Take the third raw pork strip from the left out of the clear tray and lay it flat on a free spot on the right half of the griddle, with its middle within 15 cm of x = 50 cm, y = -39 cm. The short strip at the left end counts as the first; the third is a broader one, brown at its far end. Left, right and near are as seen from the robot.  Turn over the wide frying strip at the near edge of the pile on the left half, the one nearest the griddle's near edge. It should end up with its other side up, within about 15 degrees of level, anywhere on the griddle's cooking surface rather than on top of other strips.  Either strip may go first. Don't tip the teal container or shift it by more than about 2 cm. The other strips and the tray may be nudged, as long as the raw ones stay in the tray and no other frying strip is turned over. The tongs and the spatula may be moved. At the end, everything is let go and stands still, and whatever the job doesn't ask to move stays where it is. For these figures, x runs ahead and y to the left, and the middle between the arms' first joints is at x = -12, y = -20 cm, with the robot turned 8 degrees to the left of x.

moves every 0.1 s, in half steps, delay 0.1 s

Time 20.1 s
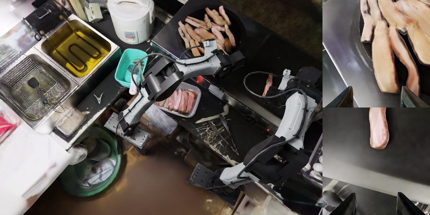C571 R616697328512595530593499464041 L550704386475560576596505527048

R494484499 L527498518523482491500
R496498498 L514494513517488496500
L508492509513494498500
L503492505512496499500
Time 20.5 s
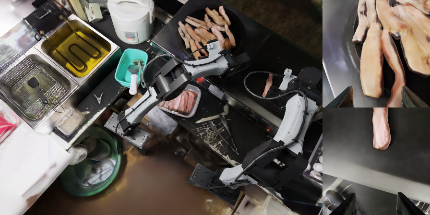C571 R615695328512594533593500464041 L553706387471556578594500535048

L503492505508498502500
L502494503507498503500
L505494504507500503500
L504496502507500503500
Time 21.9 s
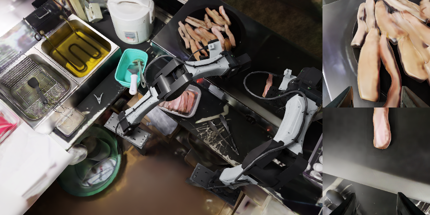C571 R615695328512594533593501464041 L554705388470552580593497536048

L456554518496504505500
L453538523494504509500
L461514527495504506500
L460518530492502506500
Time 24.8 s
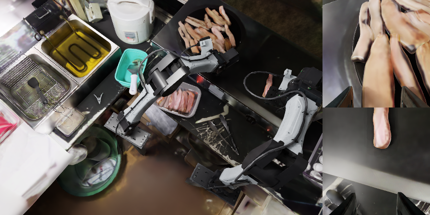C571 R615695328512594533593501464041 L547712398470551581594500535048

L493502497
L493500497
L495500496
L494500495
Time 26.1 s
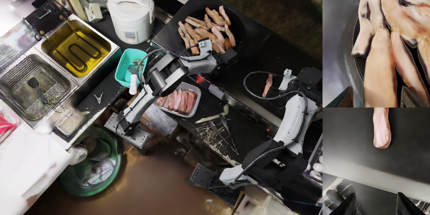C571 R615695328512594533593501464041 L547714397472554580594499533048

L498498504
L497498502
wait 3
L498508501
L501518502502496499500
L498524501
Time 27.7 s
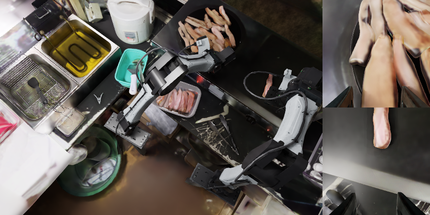C571 R615695328512594533593501464041 L546714400473552581593494535048

L497534499494502509500
L498532497494502509495
L499530498496500508495
L499530498496500508491
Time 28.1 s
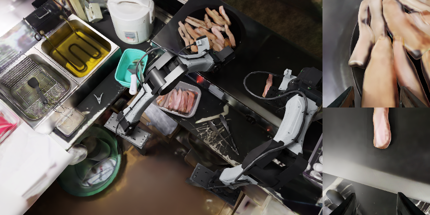C571 R615695328512594533593501464041 L545715401473552581593494535045

L499532498496500508491
L500530500496500508491
L500524500496500505491
L501522497496500505491
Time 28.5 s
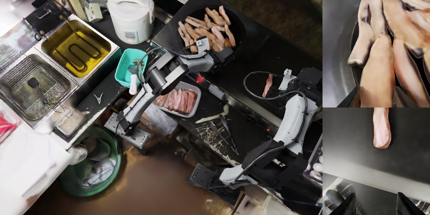C571 R615695328512594533593501464041 L545716401472552581593496535033

L501520497495500503491
L501520497495502503491
L501520497497502502495
L501520497497502502495
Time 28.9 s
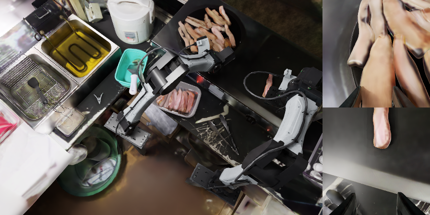C571 R615695328512594533593501464041 L545716401471552581593497536031

L501520497497502502495
L499518496497502502514
L499516496497502502512
L500520493494502502507
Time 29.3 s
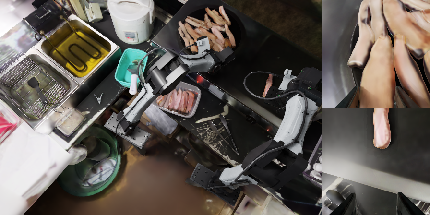C571 R615695328512594533593501464041 L545716401471551581593497536035

L503522491493502500500
L503522491494502499500
L505522489
L505522489494502499500
L503522491494502499500
L505522489494502499500
L505522489493502500500
L503522491494502502500
L503522491
L503520491
L502520492494502502500
L502520492492502498500
L503520493489504498500
L504520492483508497500
L504520492478510496500
L504518492474512494500
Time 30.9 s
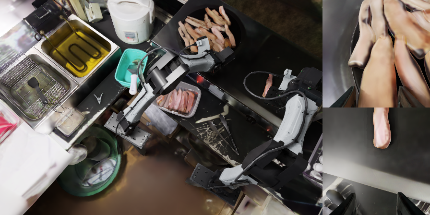C571 R615695328512594533593501464041 L545716401471551581593497536042

L505516494470514492500
L505516494470514492500
L505512494474514494500
L504510492479512495500
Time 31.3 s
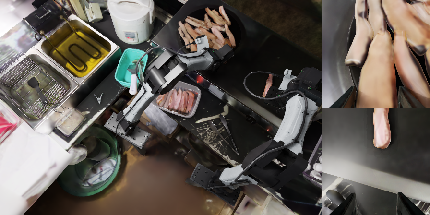C571 R615695328512594533593501464041 L545717402474557578594497534042

L504508492483510497500
L503508491486508497500
L503508491488508496500
L503508491489506498500
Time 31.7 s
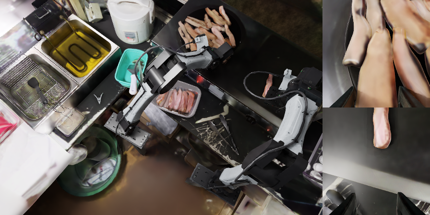C571 R615695328512594533593501464041 L545717402476561576595497532042

L503508491487506499500
L503508491489506498500
L504506492489506498500
L504508492489506498500
L504506492489506498500
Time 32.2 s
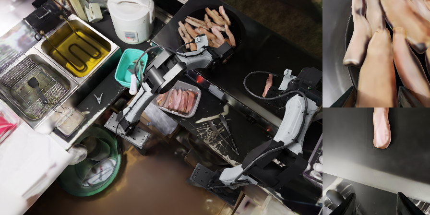C571 R615695328512594533593501464041 L545717402476561576595497532042

L504508492491506497495
L504510492491506497495
L503508491489506498491
L500508490490506500491
L503508491490506500491
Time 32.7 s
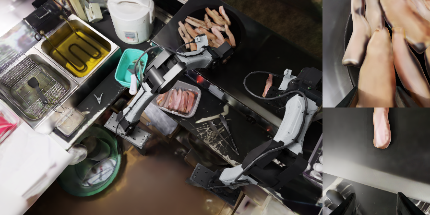C571 R615695328512594533593501464041 L546717402477561575595497532035

L502510492489506498491
L503504491491506497495
L504498488491506497495
L501482484490506500495
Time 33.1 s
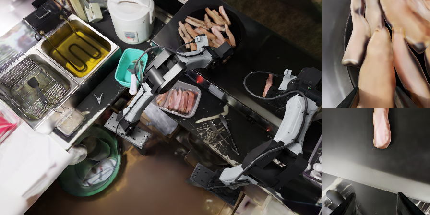C571 R615695328512594533593501464041 L546717402477561575595497531034

L500466483490508502506
L496446488490518517500
L495426493491526528500
L491414504486542551500
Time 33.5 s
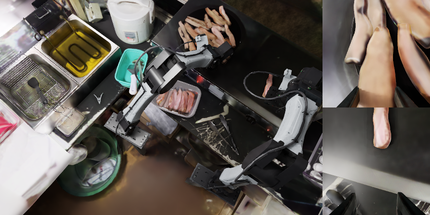C571 R615695328512594533593501464041 L543717400473564572596508528034

L486404515485552566500
L482396527485562581500
L473390535485568591500
L466390538482570600500
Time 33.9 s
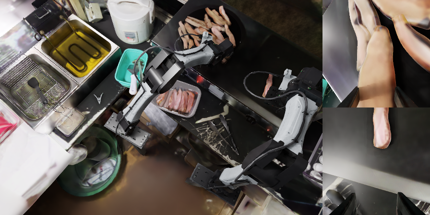C571 R615695328512594533593501464041 L540713399468564570589546498034

L461386539480570604500
L462386541475568605500
L461388539474566606500
L460398537469564607500
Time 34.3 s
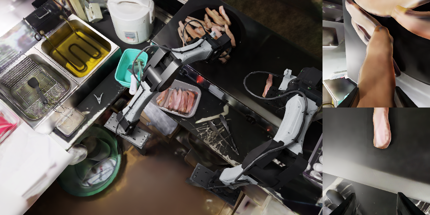C571 R615695328512594533593501464041 L533707403461559571546579459034

L459410536466562609500
L456422535461558609500
L456432535458556612500
L455444534454554612500
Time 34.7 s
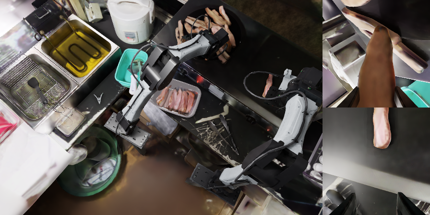C571 R615695328512594533593501464041 L527702407454553571485574435034

L457456532450552615500
L462464529452546606500
L465474527454540598500
L470478521463528577500
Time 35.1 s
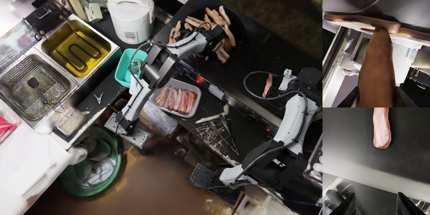C571 R615695328512594533593501464041 L521699411448546572440540431034

L475480517472520558500
L482482513483512536500
L487480509492506520500
L490480507500502510500
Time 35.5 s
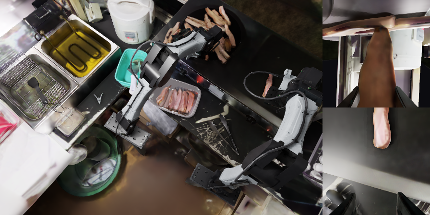C571 R615695328512594533593501464041 L518699413443541571423504436034

L492480506
L492478506
L492478506
L493478505507498500500
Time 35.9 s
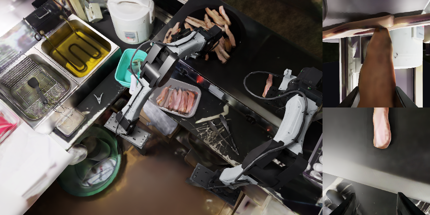C571 R615695328512594533593501464041 L518699413442541571422500437034

L498480504506498498500
L501482502
L503484501
L503484501
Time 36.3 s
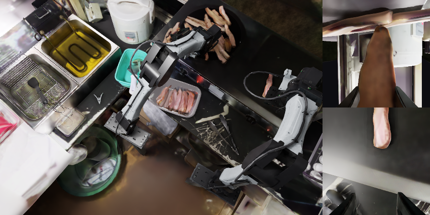C571 R615695328512594533593501464041 L517698414441539571423499436034

L503486501
L503486501
L503488501
L503488501
L502490499
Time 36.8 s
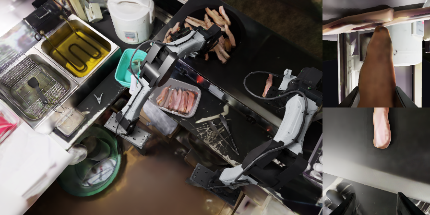C571 R615695328512594533593501464041 L517698414441539571423500436034

L502492499
L502494499
L501494497
L502494499
L502494499
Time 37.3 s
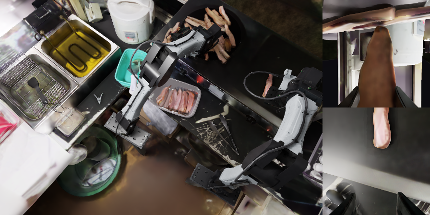C571 R615695328512594533593501464041 L517697414442539571423501436034

L502494499
hold
hold
hold
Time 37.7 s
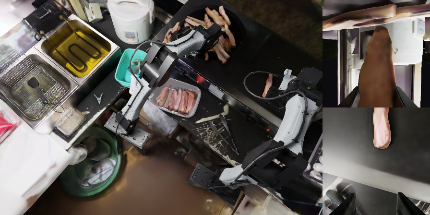C571 R615695328512594533593501464041 L517696414442539571423502436034

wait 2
L508502497500502500500
L514502493500504500500
L529504485498506501500
L543508478498510501500
L556520471495510496500
L557536466491510494500
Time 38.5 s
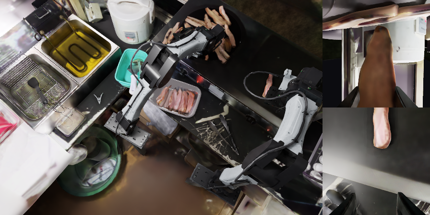C571 R615695328512594533593501464041 L520695413444539573422502438034

L553556464481506486500
L546582461469504483500
L542598459460502477500
L541610454454500476500
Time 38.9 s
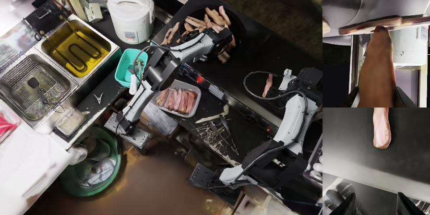C571 R615695328512594533593501464041 L528695406450547573419505442034

L542612449451500475500
L544610448451500475500
L544606448452502477500
L543610443451502478500
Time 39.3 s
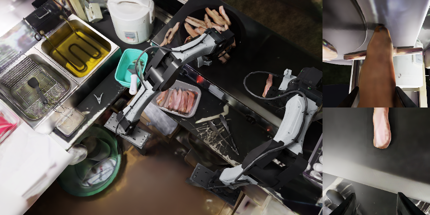C571 R615695328512594533593501464041 L532701402456562565420506441034

L545620435448502478500
L549628427444502475500
L551632423441504475500
L553636419440504476500
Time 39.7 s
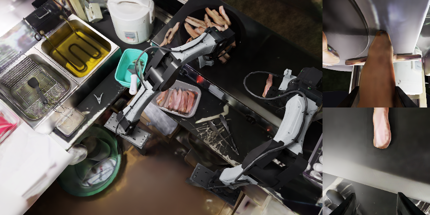C571 R615695328512594533593501464041 L533701400460568562420507440034

L549636423442504479500
L544636426444502483500
L537632433448502485500
L528628442450500488500
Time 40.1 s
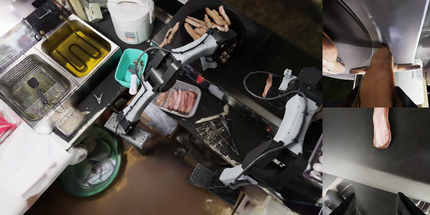C571 R615695328512594533593501464041 L538703396466574558419509442034

L517620451457500494500
L505610465464498501500
L498604472469498504500
L494600477473498507500
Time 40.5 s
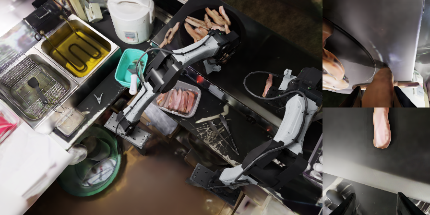C571 R615695328512594533593501464041 L541706392473581552419510442032

L492596479475498510500
L487588482478498510500
L488574486482498510500
L488560489486498507500
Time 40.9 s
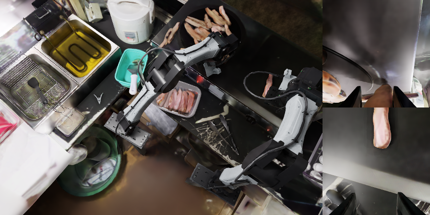C571 R615695328512594533593501464041 L542712390473584547419507442032

L491542494489498505500
L494522499494498502500
L500506500
L500506500
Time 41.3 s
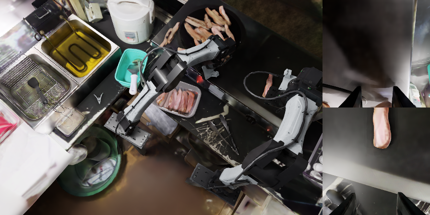C571 R615695328512594533593501464041 L541718389470585543419501441031

L505506497
L513506491497504499500
L526504482497506499500
L539504473497508499500
L550502467497510499500
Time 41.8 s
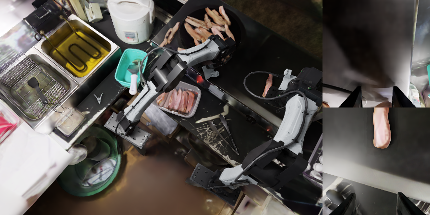C571 R615695328512594533593501464041 L541718389469585542420501440031

L561502458499514498500
L561502458499514498500
L551502462498512497500
L537500472498508497500
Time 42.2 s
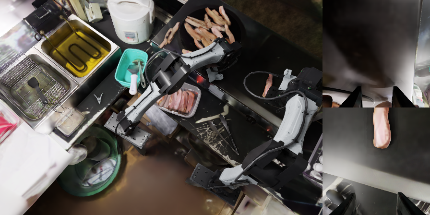C571 R615695328512594533593501464041 L546718386470585543418500443031

L527500479498506497500
L524498481499506498523
L524496481499506498523
L523488484499506498511
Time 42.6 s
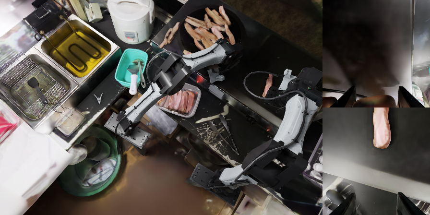C571 R615695328512594533593501464041 L547718384470585543417500444048

L521480488499506498500
L519472489501504497500
L519466489501504494500
L514446495505498489500
